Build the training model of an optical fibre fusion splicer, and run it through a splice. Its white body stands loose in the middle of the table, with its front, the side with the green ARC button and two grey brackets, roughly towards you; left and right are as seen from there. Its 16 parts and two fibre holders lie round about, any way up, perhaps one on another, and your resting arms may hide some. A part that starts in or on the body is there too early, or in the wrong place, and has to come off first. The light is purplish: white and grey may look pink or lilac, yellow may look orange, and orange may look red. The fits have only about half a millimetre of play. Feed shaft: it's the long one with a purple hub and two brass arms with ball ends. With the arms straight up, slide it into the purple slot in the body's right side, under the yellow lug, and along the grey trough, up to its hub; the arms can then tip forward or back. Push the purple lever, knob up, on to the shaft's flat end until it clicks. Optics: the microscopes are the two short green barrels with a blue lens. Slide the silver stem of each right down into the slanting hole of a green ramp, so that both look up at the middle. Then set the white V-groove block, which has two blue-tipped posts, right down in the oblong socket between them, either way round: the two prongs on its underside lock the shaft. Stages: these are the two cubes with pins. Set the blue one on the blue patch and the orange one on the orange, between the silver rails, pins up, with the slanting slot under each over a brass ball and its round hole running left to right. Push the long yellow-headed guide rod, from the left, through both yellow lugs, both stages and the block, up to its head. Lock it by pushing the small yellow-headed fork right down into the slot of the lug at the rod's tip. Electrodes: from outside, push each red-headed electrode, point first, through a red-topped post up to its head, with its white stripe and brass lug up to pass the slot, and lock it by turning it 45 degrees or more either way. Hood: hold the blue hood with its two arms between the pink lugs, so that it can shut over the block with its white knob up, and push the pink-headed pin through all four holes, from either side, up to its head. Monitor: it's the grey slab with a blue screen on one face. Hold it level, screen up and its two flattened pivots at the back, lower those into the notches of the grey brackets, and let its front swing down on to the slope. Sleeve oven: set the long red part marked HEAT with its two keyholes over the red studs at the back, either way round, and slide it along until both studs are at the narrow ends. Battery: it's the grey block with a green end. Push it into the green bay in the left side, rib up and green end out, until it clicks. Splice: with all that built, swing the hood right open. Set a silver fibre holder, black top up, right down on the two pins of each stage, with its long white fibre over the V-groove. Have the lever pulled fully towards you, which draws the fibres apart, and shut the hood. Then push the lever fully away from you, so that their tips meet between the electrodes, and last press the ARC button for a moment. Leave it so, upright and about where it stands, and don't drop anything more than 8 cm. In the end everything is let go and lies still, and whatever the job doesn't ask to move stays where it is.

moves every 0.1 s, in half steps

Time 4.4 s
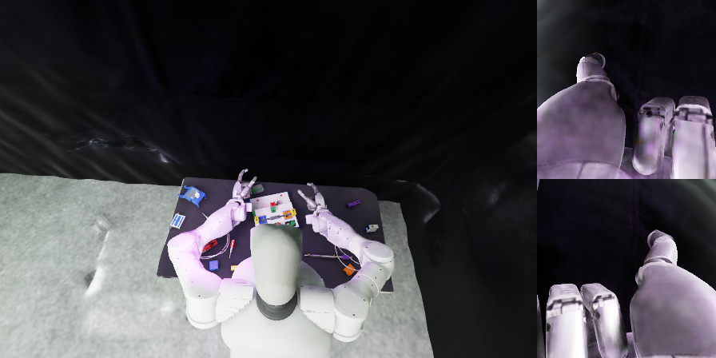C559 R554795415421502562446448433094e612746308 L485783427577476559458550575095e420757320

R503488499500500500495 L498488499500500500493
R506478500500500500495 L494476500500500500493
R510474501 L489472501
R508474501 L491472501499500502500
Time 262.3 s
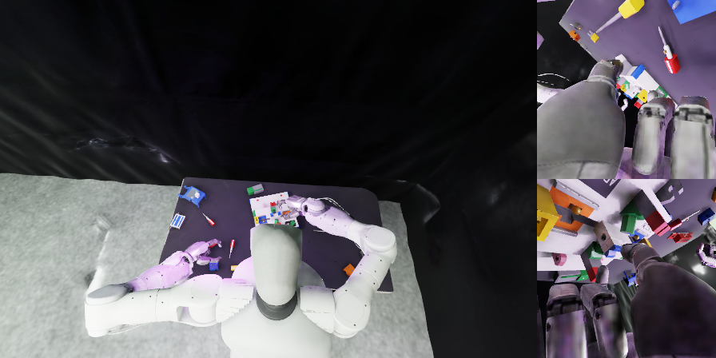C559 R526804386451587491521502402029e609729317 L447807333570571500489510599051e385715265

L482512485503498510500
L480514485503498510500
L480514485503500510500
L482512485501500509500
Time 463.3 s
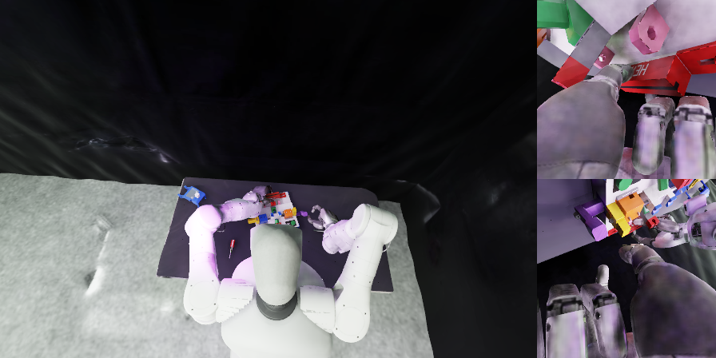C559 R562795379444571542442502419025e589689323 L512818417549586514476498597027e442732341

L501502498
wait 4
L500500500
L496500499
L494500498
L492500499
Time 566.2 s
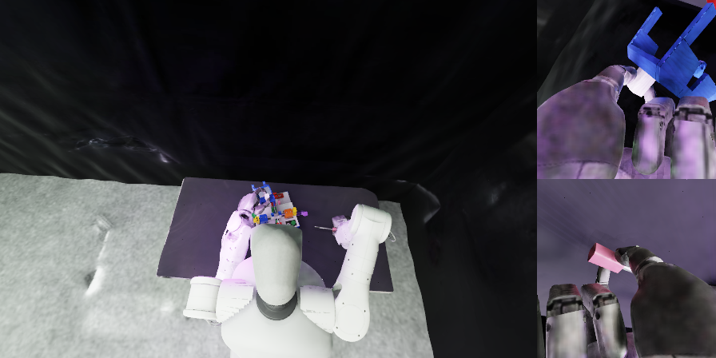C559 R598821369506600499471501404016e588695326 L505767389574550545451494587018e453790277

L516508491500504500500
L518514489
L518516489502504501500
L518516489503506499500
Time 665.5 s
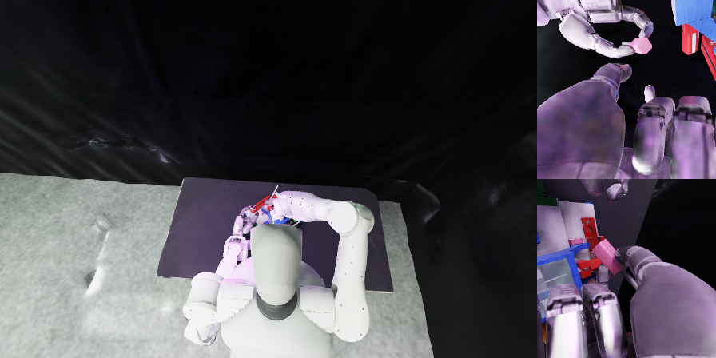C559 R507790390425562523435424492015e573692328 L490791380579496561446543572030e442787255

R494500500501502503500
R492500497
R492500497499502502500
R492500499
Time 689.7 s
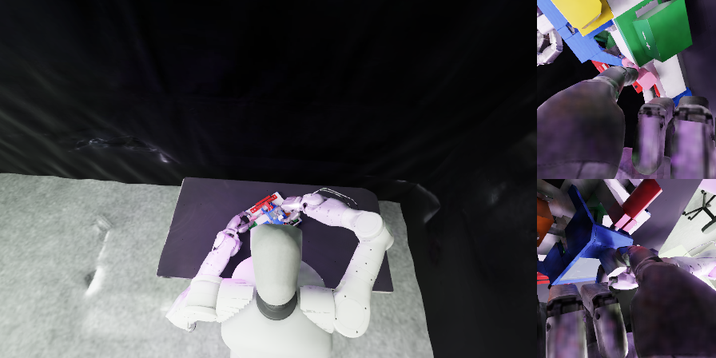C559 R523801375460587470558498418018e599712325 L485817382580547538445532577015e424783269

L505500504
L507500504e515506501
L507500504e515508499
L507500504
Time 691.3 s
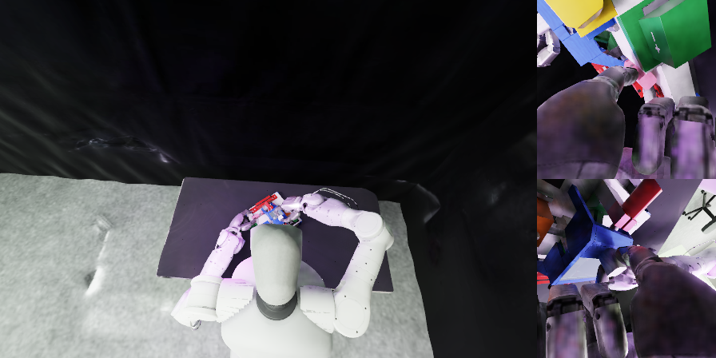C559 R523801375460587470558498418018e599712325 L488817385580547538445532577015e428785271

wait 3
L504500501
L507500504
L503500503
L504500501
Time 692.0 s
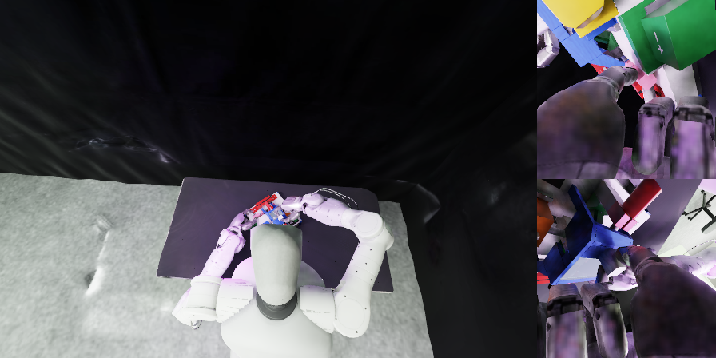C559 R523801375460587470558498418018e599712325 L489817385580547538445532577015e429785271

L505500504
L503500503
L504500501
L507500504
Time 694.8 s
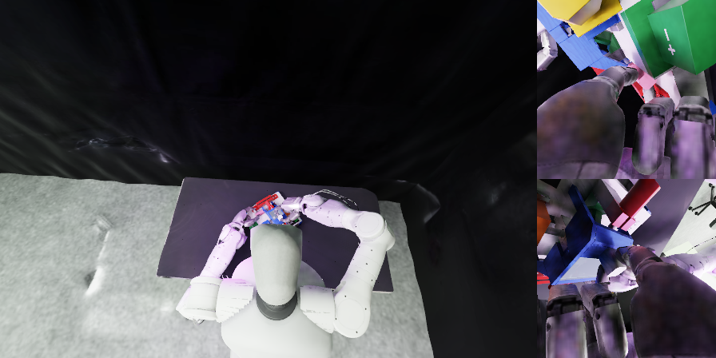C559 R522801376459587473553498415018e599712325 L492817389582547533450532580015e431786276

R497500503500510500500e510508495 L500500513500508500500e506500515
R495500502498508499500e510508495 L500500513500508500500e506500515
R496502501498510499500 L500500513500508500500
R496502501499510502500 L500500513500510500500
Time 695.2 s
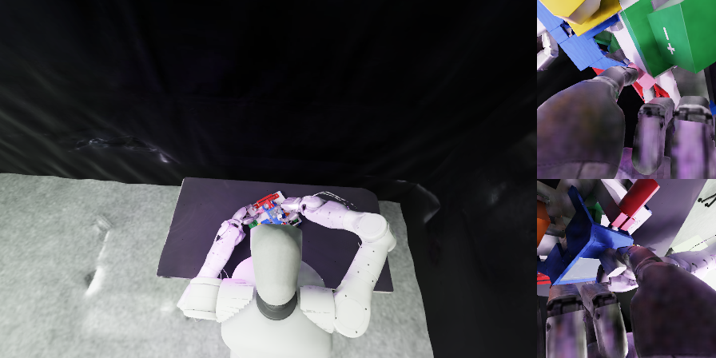C559 R522801377458587475547498412018e601712324 L492817392584547528454532583015e432786279

R496500501499510502500 L501500515500510500500
R494500500500510500500 L501500515500510500500
R496500499 L499500508
R496500499497506501500 L499500508500504500500
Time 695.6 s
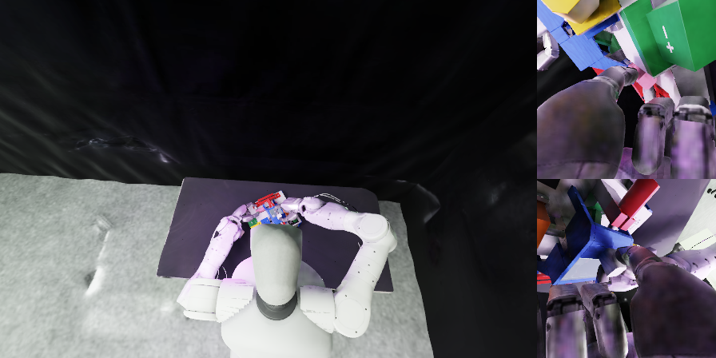C559 R521801377456587479541498409018e602712323 L493817394586547522461532586015e431785283

R494500498497508501500 L501500511500508500500
R500500500500500500500 L500500500500500500500
R500500500500500500500 L500500500500500500500
L501500492
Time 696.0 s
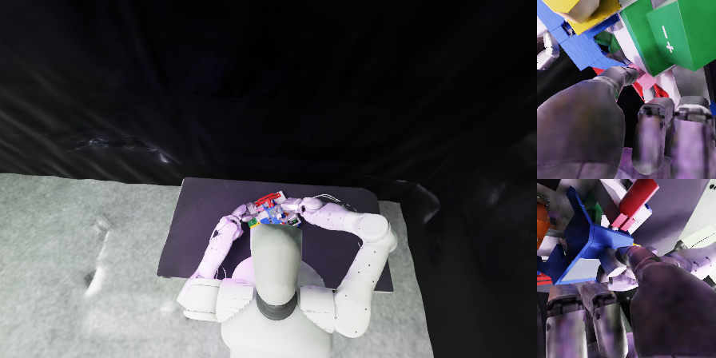C559 R521801377455587479539498408018e602712323 L492817394586547521462532587014e431785284

L499500489
L502500494
L503500497
L503500497
L503500497
L503500497
L503500497
L503500499
hold
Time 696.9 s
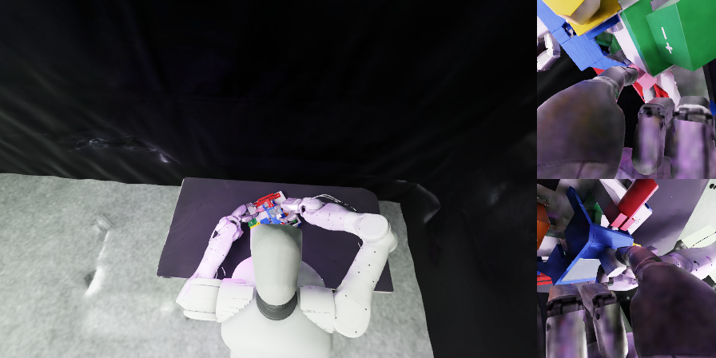C559 R521801377455587479539498408018e602712323 L492817394586547521461532587014e430785283

R499500502500502500500 L504500499500504500500
L504500501
R497500501500504500500
L504500501500504500500
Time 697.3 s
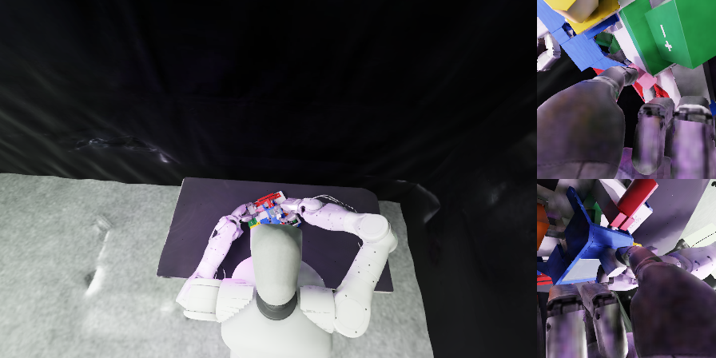C559 R521801377455587479538498407018e602712323 L492817394586547520463532587014e430785284

L504500501
L504500501
R498500499500502500500
L504500501499504497500
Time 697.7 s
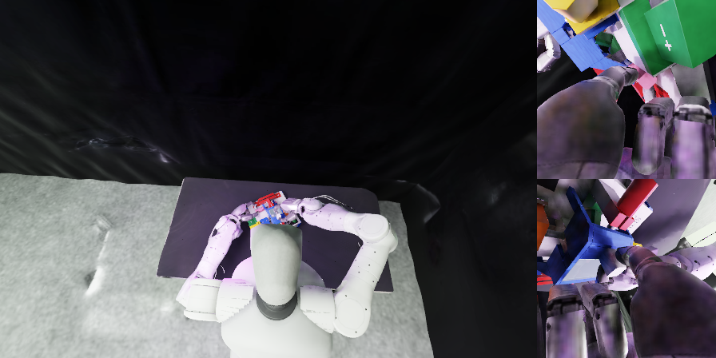C559 R520801377454587480536498407018e602712323 L492817395586547518464532588014e430785285

R497500501500502500500 L504500501
L504498501
R498500499500502500500 L504500501
L504500501500504500500
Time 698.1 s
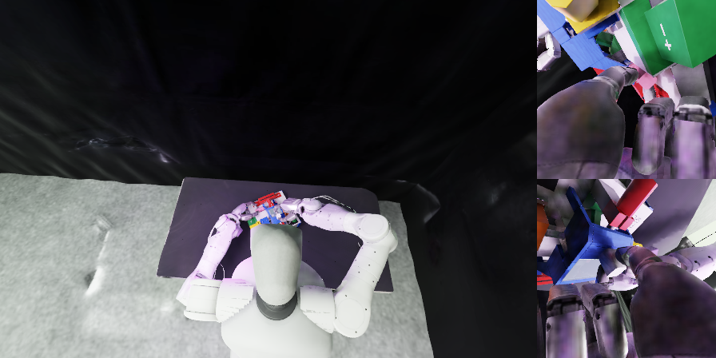C559 R520801378454587481535498406017e602712323 L492817395587547517465532588014e430784286

R498500499500502500500 L504500501
L504500501
R498500499499502502500 L504500501
L504500501500502500500
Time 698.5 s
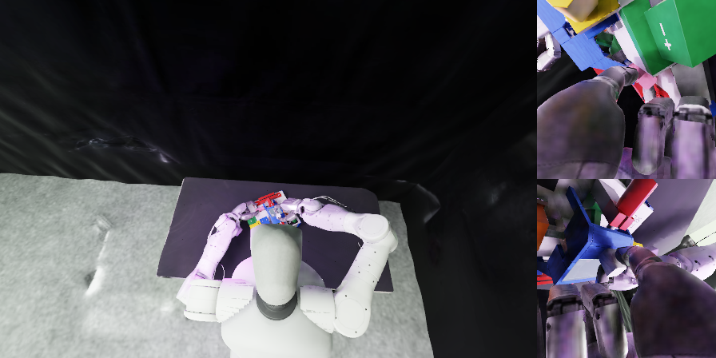C559 R520801378454587482533498406017e602712323 L492817396587547516466532589014e430784287

R496500499500502500500 L504500501
L504500501500504500500
L504500501
R496500499498502499500 L504500501
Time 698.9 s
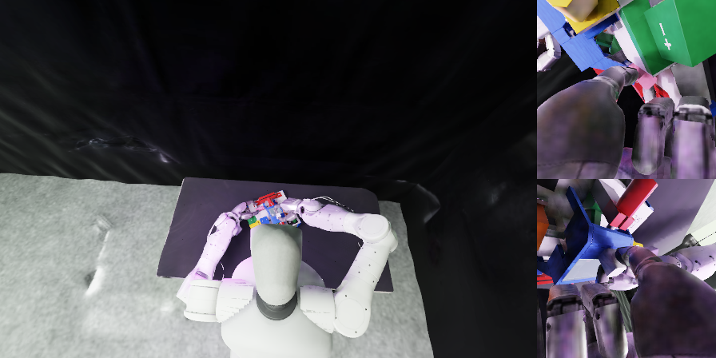C559 R520801378454587483532498405017e602712323 L492817396587547515468532589014e430784288

R496500499 L504500501
R497502497 L504500501500504500500
R497502497499502502500 L504500501
R497500497 L504500501
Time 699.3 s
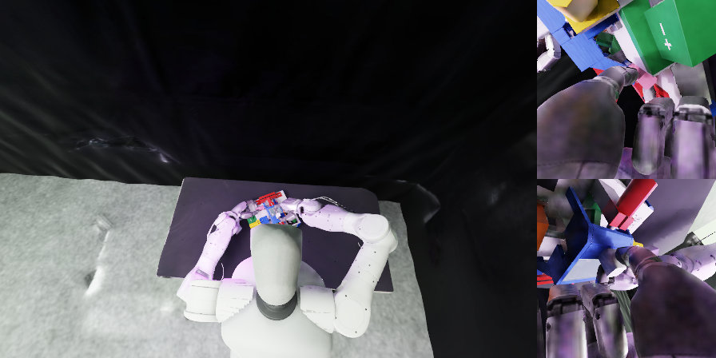C559 R520801379453587484530498405017e602712323 L493817397587547514469532590014e430784289

R497500497 L504500501
R497500497 L504500501501504498500
R497500497500502500500 L504500501
R495500496 L504500501
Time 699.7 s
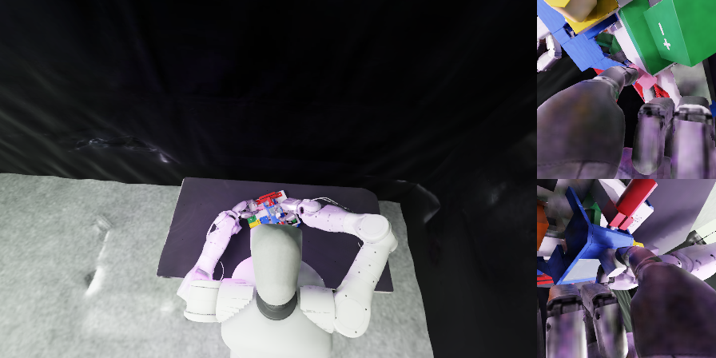C559 R520801379453587485529499404017e602712323 L493817398588546512471531590014e430783290

R495500496 L504500501498502499500
R495500496 L504500501
R495500496497500501500 L504500501500502500500
R495502496 L503500503
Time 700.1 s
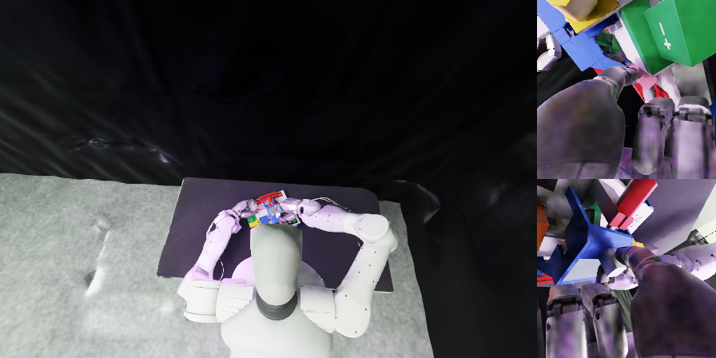C559 R520801379453587485528498404017e602712323 L493817398588546511471532590014e430783291

R495502496500502500500 L506500502500504500500
R495500496 L506500502
R495500496 L504500501
R496500494 L504500501
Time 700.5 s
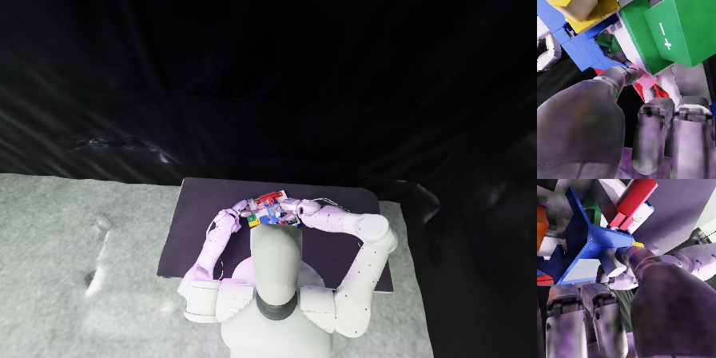C559 R519801379453587486526499403017e602712323 L493817399588547510473532591014e431783292

R496500494497500501500 L504500501500504500500
R495502496 L506500502
R496502494 L504500499
R496500494
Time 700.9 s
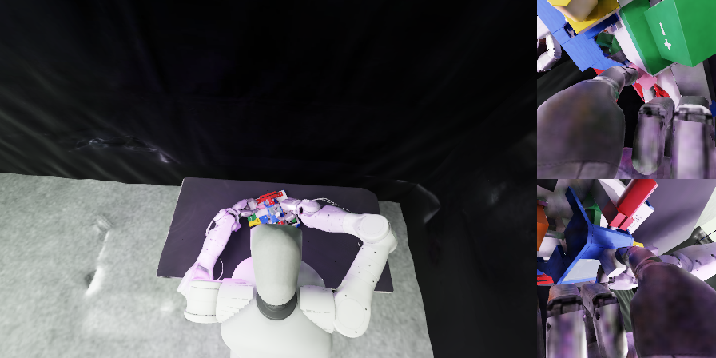C559 R519801380452587486525498403017e602713323 L493817399588547509474532591014e431783293

R496500494 L504500499
R496500494 L504500499
R496500494 L503500497
R496502494 L503500497
R496502494 L504500499
R496500494 L504500499
R496500494 L503500497
R496500494 L503500497
R496500494 L505500498
R496502494 L505500498
R496502494
R497500497500500500500
R498502499
R500502500
L503500499
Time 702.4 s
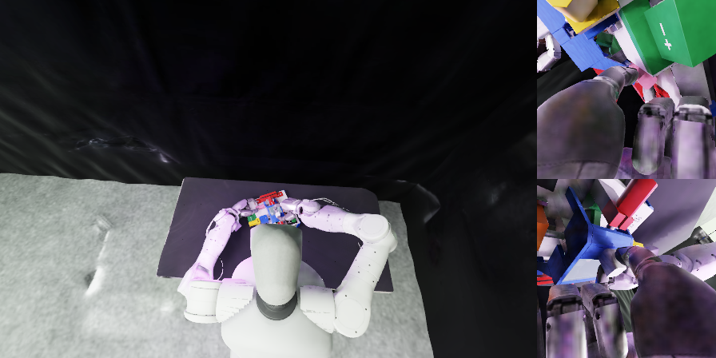C559 R519801380452587486525498403017e602713323 L493817399588547509474532591014e431783293

L503500499
L505500498
L505500498
L503500497
L503500497
L505500498
L505500498
L503500499
L503500497
L505500498
L505500498
L503500497
L503500497498500499514
L505500498500502500511
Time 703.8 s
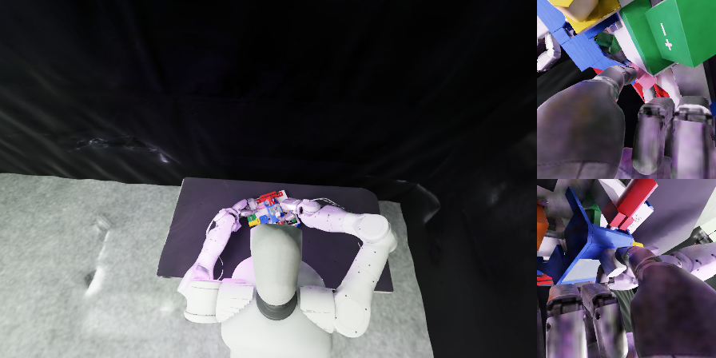C559 R519801380452587486525498403017e602713323 L493817399588547509473532591018e431783293

L505500498
hold
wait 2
L494496498
L488492498
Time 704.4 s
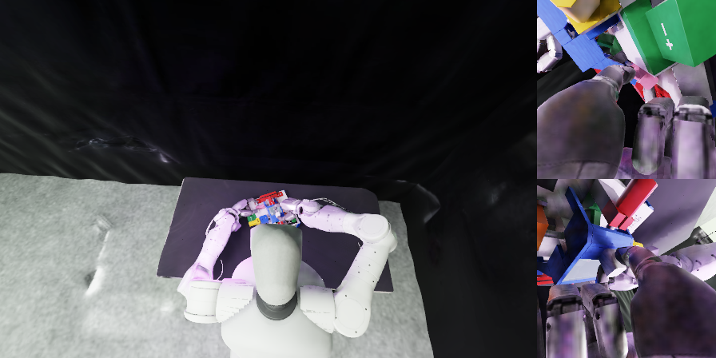C559 R519801380452587486525498403017e602713323 L493817399588547508474531591020e430782293

L486492497
L486494497
L490496499
L491496501
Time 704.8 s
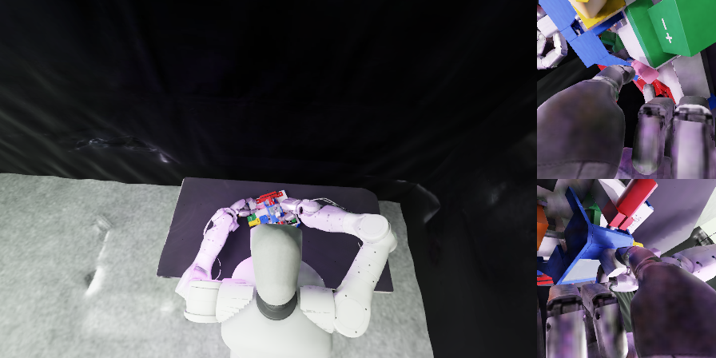C559 R519801380452587486525498403017e602713323 L491815399588547508475532592020e429782292

L489496501
L489496501
L489496501
L489496501
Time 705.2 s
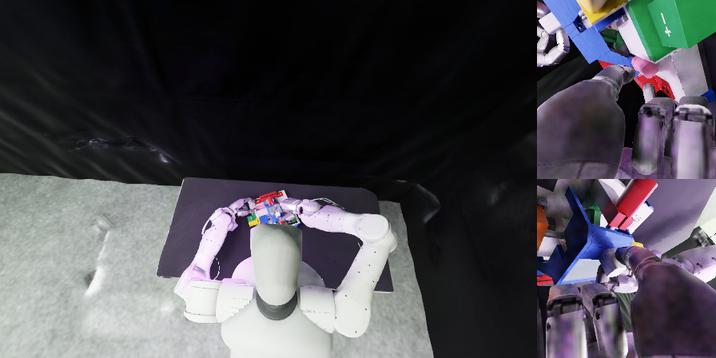C559 R519801380452587486525498403017e602713323 L489814398588547508475531592020e428782292

L492498499
L492498499
L491498501
L491496501
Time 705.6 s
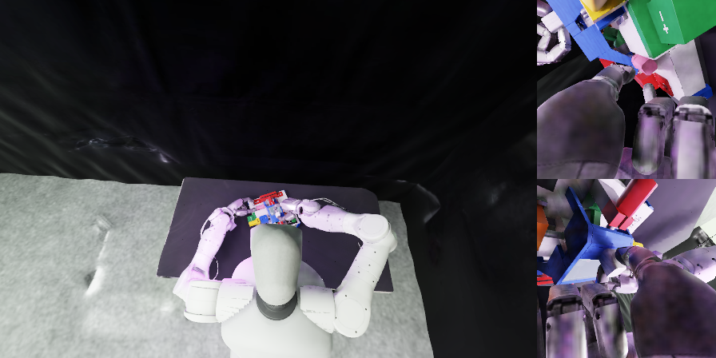C559 R519801380452587486525498403017e602713323 L487814398588547508475531592020e427781292

L492496499
L492498499
L489498501
L489496501
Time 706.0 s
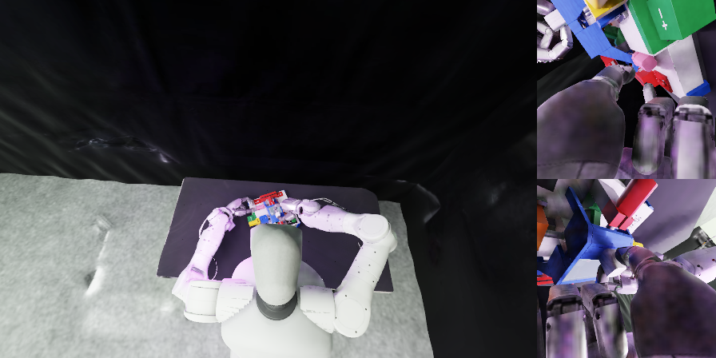C559 R519801380452587486525498403017e602713323 L486813398588547508475532592020e426781291

L491496501
L496498501
hold
hold
hold
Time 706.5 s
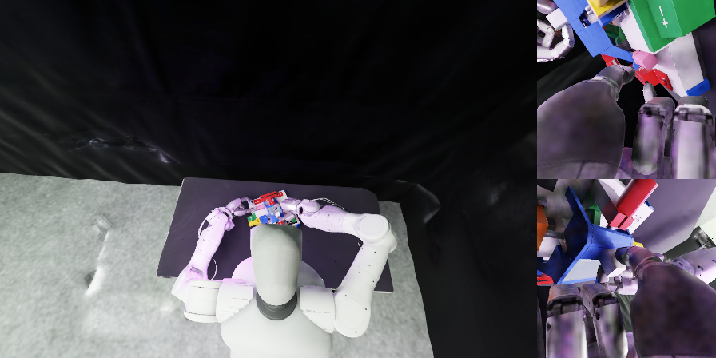C559 R519801380452587486525498403017e602713323 L485812398588547508475531592020e425781291

R498500499500500500517
R498500499500500500517
R498502499500500500508
hold
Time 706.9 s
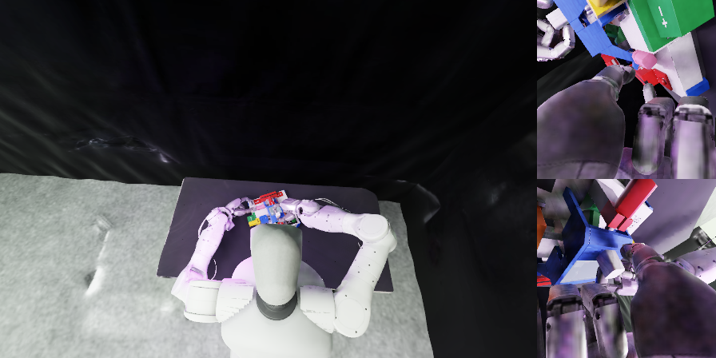C559 R519801379452587486525498403028e602713323 L485813398588547508475532591020e425781291

hold
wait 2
R506490502
R511480504
R514476503
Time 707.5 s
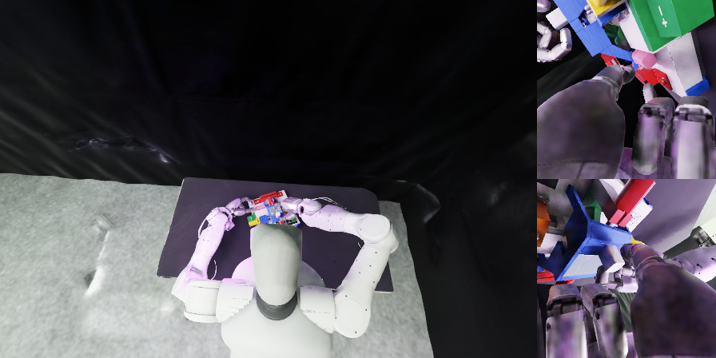C559 R520798380452587486525498403028e603711322 L485813398588547508475532591020e425781291

R512476502
R513476505
R509484503
R503494499
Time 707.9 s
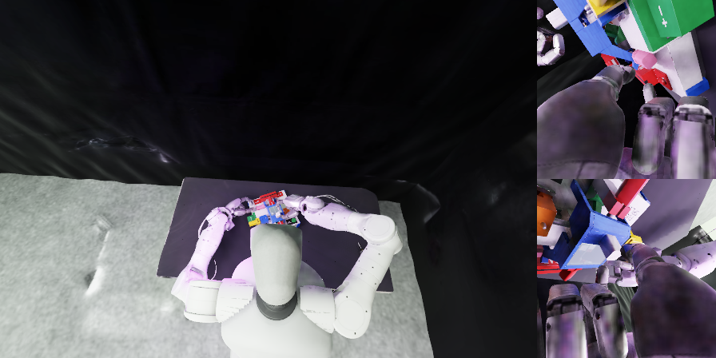C559 R522795381452587486525498403028e605709321 L485813398588547508475532591020e425781291

hold
hold
hold
hold
R502490507501500498470
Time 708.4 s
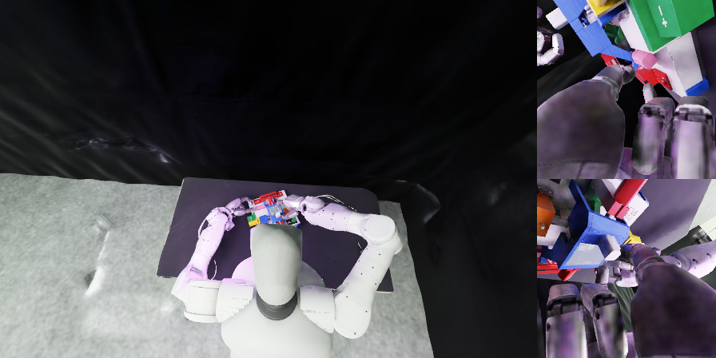C559 R522794381453587486525498403017e605709321 L485813398588547508475532591020e425781291

R501482515502498494470
R502478520504498493500
R501478517504498495500
R500478519504498495500
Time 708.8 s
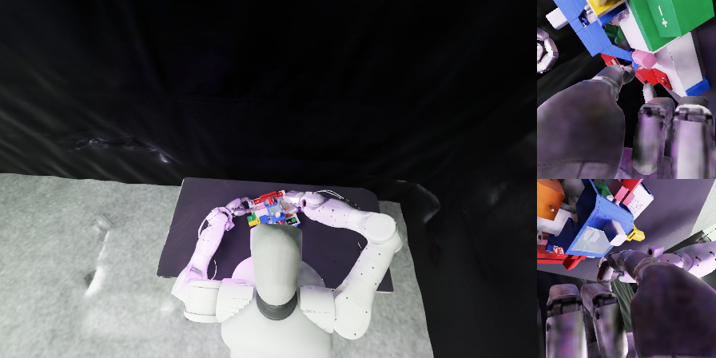C559 R523790384457589488526499403000e604706321 L485813398588547508475532591021e425781291

R501478517504498493500
R501480517504498493500
R501486522504498493500
R502490524505498491500
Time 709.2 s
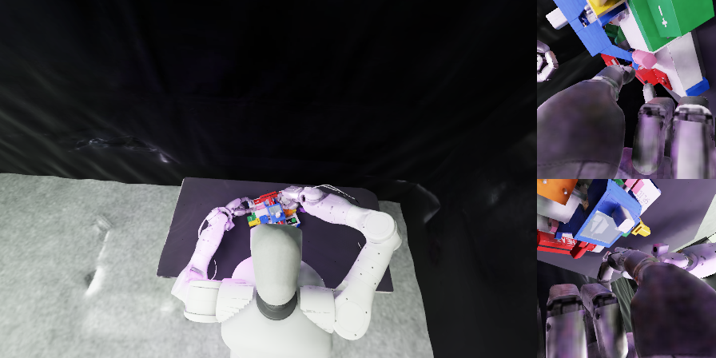C559 R523786389462592490527501404000e601703322 L485813398588547508475532591021e425781291

R502490526507498492500
R502490526507496492500
R502492524505496491500
R500492525505498491500
